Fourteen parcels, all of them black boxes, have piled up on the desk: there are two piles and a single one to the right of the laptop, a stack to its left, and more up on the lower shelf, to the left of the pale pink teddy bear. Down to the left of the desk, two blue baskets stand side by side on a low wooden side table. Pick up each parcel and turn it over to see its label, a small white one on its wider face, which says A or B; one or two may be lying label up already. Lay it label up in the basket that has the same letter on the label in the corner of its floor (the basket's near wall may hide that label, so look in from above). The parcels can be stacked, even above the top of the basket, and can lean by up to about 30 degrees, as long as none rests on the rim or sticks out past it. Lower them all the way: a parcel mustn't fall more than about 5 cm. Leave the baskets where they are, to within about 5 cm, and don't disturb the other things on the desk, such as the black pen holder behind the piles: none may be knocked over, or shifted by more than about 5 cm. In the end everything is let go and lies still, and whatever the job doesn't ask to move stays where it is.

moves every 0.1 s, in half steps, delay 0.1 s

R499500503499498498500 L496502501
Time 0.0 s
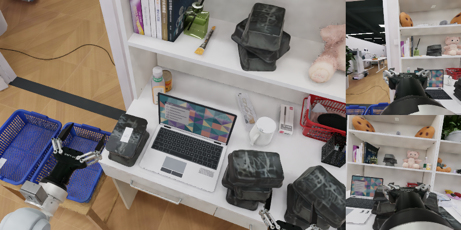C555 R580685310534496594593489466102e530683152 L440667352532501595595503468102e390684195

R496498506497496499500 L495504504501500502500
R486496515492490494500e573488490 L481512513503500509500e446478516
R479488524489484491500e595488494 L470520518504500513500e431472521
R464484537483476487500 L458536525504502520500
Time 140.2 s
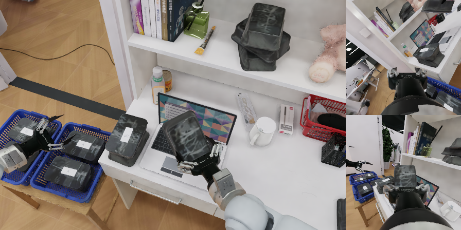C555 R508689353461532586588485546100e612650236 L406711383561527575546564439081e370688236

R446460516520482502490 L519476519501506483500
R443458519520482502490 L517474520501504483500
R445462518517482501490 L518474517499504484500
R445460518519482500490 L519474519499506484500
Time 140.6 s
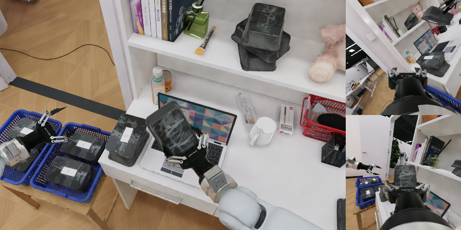C555 R497681356449520584581479555100e609652242 L410704387567517572552559438081e371689242

R446458520521482499490 L520472521501506483500
R447460518519482500490e480516530 L517476520501504483500
R448460520519482500490e479518530 L518476517501504483500
R444458521520482502490 L521472518500506481500
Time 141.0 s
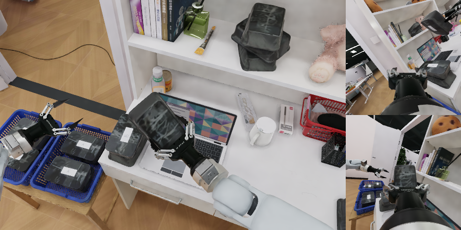C555 R485673359438509578573470562100e606654249 L414697391571507570557552437081e372690248

R447460518517482501490 L521474518501506483500
R451460518517484501490 L518480517501504485500
R458462518517486501490 L516482516501504485500
R463470515515488499490 L515486512500504487500
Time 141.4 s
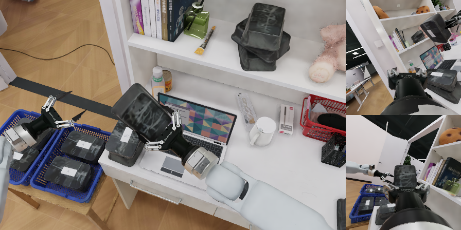C555 R474666362428500570565463567100e601656256 L418690394574497567561546435081e374692254

R470474512513490500490 L512488511499502490500e501498515
R480482509508494499490e487510513 L508496506498502494500
R484484508506496500490e489510510 L506500506499502496500
R485484505504496501490 L504496507500502494500
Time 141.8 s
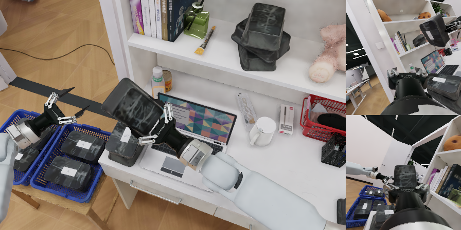C555 R469662364424495565560458567100e598656261 L420687396575492566562542434081e375692257

R484486503504494501490 L506496504
R487484504506494500490 L506500504499502496500
R487484506506496500490 L506498504
R487484504504496501490 L506500504499500496500
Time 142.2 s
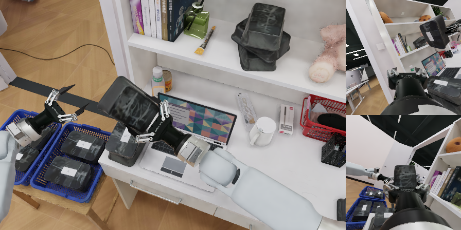C555 R466660365422493562558455568100e596657263 L421685398575489565563541434081e376692258

R490488501 L504502501
R492488503504498501490 L504504501497500497500
R492488503 L503502501
R494490502 L503502501
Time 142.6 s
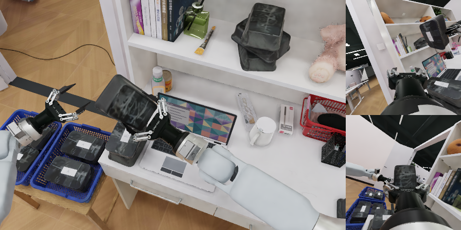C555 R465659365421492561557454568100e596656264 L421685398575488565564539434081e377692259

R497492499 L503502501
R498494501 L503504501
R498494501 L502504499
R497494499 L502504499
R499496498
hold
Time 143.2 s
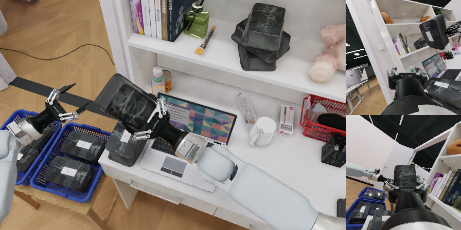C555 R464659365421492561557454568100e595656264 L422685398575488565564539433081e377692259

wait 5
L503498497499502498500
L506496492
L520486472489502493500
L533474453479502488500
L535468454484502491500
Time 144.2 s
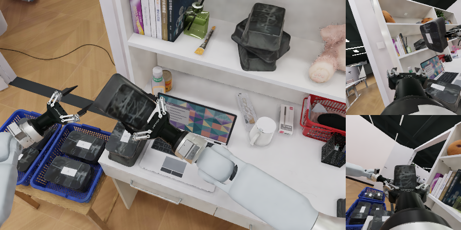C555 R464658365421492560557454568100e595656264 L424684394575489565565531430081e376693255

L535464454487502492500
L537464447484502489500
L539462445484502489500
L539462447482502489500
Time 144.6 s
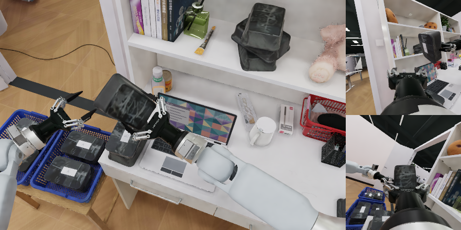C555 R464658365421492560557454568100e595656264 L432678384575492566566515426081e376693245

L540460444482502489500
L540462444482502489500
L539462447482502489500
L539462445484502489500
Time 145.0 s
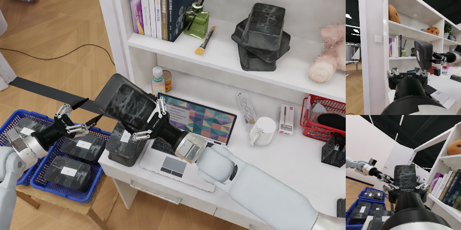C555 R464658365421492560557454568100e595656264 L440672373575496566566497425081e377693236

L539462445484504489500
L539464447481502487500
L539462447481502487500
L541464446482502489500e485482467
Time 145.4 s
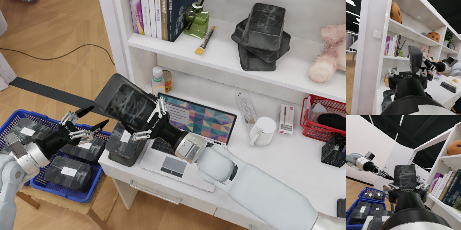C555 R464658365421492560557454568100e595656264 L448666362576499565564479426081e379694229

L549470477487502494500e470480499
L568482501491504497500
L546488506495502497500
L534490514e468482530
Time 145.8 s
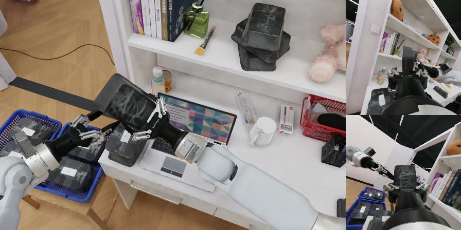C555 R464658365421492560557454568100e595656264 L458661359576502564562468428081e377692229

L534498531e455476542
L526504521
L512502511
L504500505502500499460e475482508
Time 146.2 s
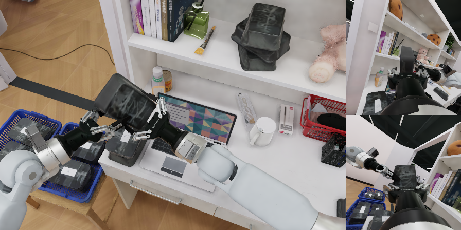C555 R464658365421492560557454568100e595656264 L464661362577502564561468428081e373690235

L499498504502500499460e474480504
L499504503501500502460
L499500503500500500460
L499502503500500500460
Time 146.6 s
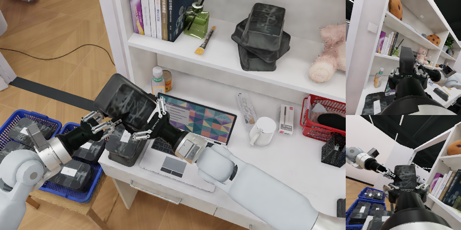C555 R464658365421492560557454568100e595656264 L464660363577501564561468427049e370688236

L499502503500500500460
L499502503500500500460
R500498500500500500514 L497502503
R501498497 L495502504
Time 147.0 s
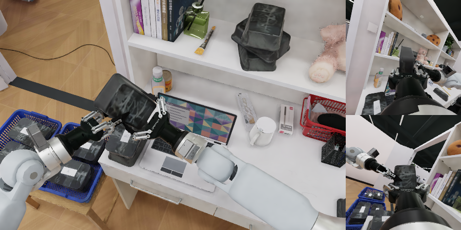C555 R464658365421492561557454568100e595656264 L464660363577500564561468427049e369688237

R511494488 L487506513e471474508
R521494480 L483506518e463468515
R541498472496504499500 L472516528506498504490
R555502463494506500500 L463522534511498507490
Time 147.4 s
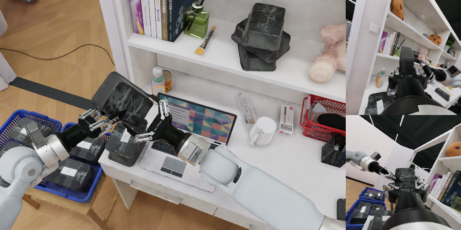C555 R467657362421492561557454568101e598655261 L461662366576501564562469427049e365684238

R549506469494506500500 L465520528508498506490
R549522477489508497500 L467518522511496509490
R559532482484512497500 L467514515519496513490
R566538484484514497500e525504437 L467516515519496513490
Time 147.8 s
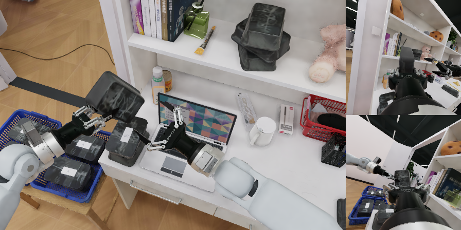C555 R478658356424496565560458568101e605653251 L454667372575500566565480427049e363682239

R564538483485514499500e523508437 L467518515518496511490
R564538483485514499500 L467518515521496512490
R564538485484514497500 L465520516519496513490
R564538485484516497500 L466518513519496513490
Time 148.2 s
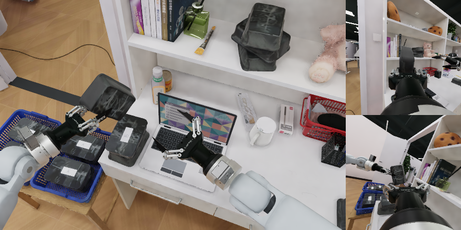C555 R491664353431504572566464566101e610652239 L447671375573497568568498427049e363681238

R564538483484516497500 L467518515519496513490
R563540481484514497500 L467518515519496513490
R566540482484514497500 L465520516519496513490
R566540484482514497500e511492446 L467520515519496513490
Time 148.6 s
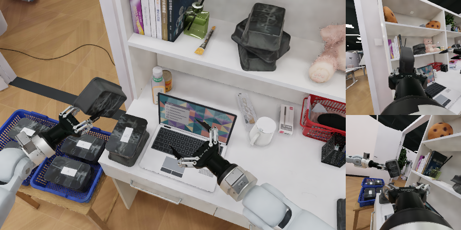C555 R504671350439513578572469562101e614648229 L440675379571495570570515430049e362681238

R564538485485514499500e508492447 L467518515518496511490
R566538482485516499500 L467518515518496511490
R568542482482516497500 L467520515519496513490
R564538483484514497500 L467520515519496513490
